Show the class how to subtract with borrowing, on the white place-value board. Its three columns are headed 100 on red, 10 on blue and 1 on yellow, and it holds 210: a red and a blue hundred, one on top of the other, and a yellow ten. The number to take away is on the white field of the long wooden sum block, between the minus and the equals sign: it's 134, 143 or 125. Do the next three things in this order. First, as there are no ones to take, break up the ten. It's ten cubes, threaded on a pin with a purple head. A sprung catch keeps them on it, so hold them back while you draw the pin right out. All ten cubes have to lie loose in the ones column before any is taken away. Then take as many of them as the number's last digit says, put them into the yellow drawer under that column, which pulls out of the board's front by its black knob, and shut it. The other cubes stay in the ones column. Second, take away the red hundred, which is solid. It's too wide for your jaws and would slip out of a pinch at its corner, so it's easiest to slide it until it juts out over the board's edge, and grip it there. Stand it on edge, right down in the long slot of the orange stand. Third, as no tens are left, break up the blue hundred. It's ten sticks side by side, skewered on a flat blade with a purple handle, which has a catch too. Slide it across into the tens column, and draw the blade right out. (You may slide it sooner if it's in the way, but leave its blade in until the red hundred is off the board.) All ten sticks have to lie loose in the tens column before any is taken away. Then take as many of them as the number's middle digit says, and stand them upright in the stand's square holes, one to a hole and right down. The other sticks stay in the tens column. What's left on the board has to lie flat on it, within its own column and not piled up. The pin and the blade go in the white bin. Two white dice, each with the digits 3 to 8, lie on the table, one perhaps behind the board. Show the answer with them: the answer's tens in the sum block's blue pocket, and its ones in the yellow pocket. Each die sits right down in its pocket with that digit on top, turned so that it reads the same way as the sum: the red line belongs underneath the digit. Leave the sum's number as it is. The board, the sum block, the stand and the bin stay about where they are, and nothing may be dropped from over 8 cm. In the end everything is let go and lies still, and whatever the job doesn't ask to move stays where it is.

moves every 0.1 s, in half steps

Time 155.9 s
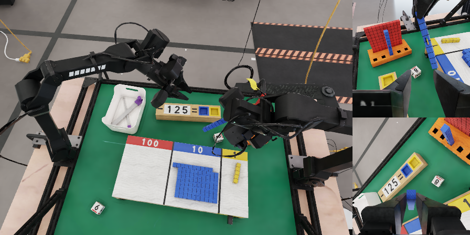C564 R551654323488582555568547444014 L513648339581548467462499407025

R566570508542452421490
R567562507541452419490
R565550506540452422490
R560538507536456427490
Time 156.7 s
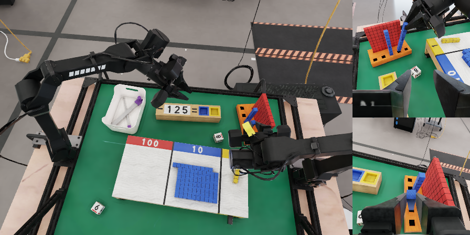C564 R572669326510550586598479501014 L513648339581548467462499407025

R507502501504494491490
hold
hold
hold
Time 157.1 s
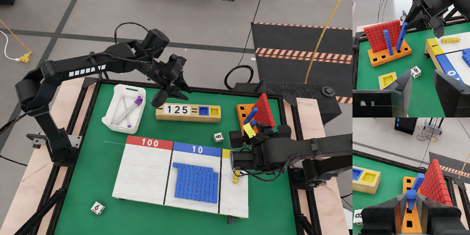C564 R573669326509548587597476503014 L513648339581548467462499407025

hold
R502512499
R502524499
R500518500
R491510491
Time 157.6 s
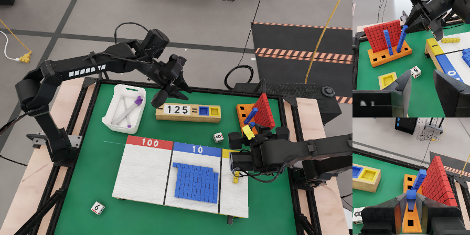C564 R573672326509548587597476504014 L513649339581548467462499407025

R486504482
R488502486
R502498504493500508490
R513500516484500513490
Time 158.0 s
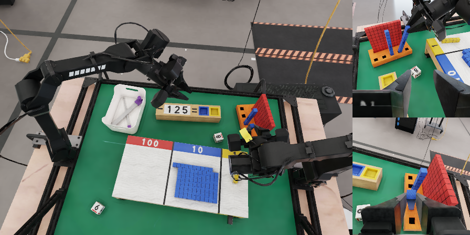C564 R572672325508551586597478504014 L513648339581548467462499407025

R513500516486500512490
R509500513486500512490
R512500514487500514490
R513500516486500512490
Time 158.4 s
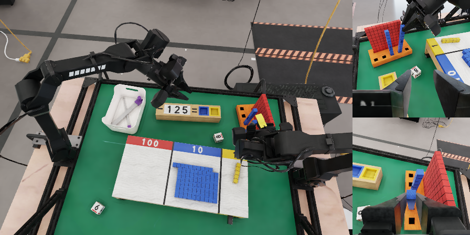C564 R575672328503559580599487506014 L513648339581548467462499407025

R506500508490500507490
R506500508492500506490
R507502510493500508490
R508504511491500509490
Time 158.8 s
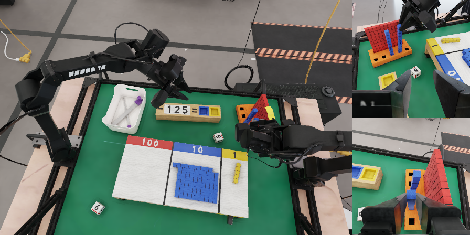C564 R577672330500564577600492506014 L513648339581548467462499407025

R506502506492500506490
R506504506493500504490
R506502506494500506490
R506502508494500506490
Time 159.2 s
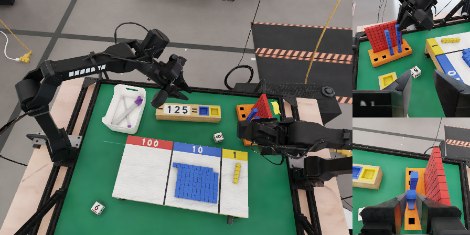C564 R578673331498568574600497506014 L513648339581548467462499407025

R506502508496500505490
R506502506496500505490
R505502504
R501504502
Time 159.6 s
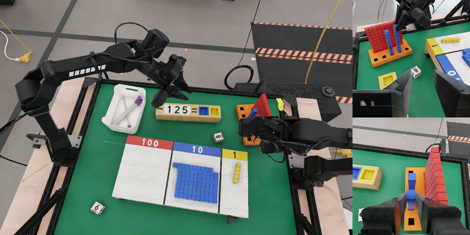C564 R579673332496569572600499506014 L513648339581548467462499407025

R501506502
R501508502
R500508500
R501508502
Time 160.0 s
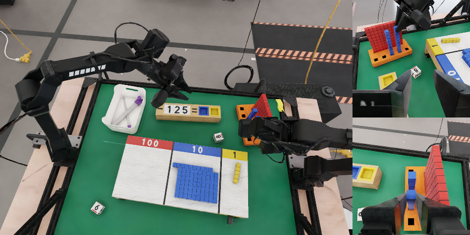C564 R579675333496569572600499506014 L513648339581548467462499407025

R501506502
R501508502
R501506502
R501506502
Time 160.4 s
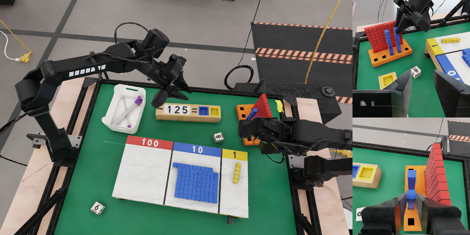C564 R579676333496570572600500506014 L513648339581548467462499407025

hold
hold
hold
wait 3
L499474464506512508518
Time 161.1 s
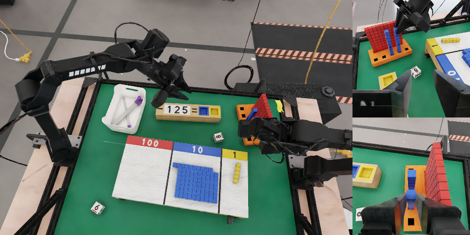C564 R579676333496570572600500506014 L513648339581548467462499407025

L495450426512522514518
L491434405516528517512
L491434407515528515500
L494460446509518509500
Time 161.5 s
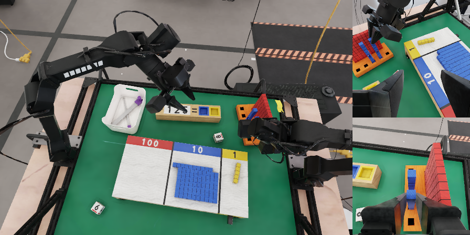C564 R579676333496570572600500506014 L512637324569559458447502415042

L498488483504506503500
L500502504
hold
hold
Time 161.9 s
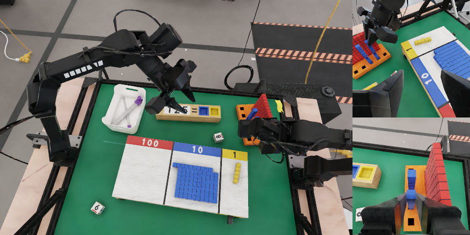C564 R579676333496570572600500506014 L512635321567561457444503417042

hold
L501504493501502502500
L498518467505508504500
L496538432509518509500
L485560399514526513500
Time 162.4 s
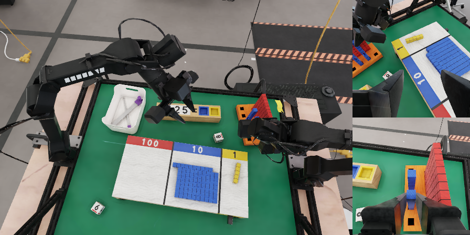C564 R579676333496570572600500506014 L511640312561565455438504422042

L472576375519532515500
L455590356523540517500
L434600345528548519500
L409606342534554518500
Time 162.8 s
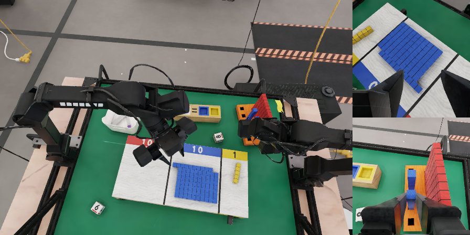C564 R579676333496570572600500506014 L500658283537580452417507445042

L386612352538558516500
L365614370539562513500
L351610394542564512500
L343602418542564507500
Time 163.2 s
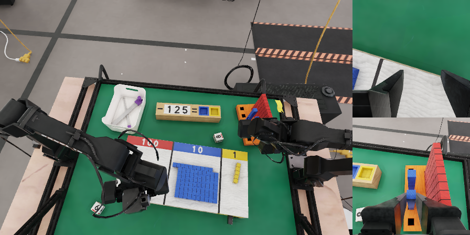C564 R579676333496570572600500506014 L472679259511593466401508489042

L346594444540564504500
L355586470538562503500
L371572491535558502500
L392558505531552499500
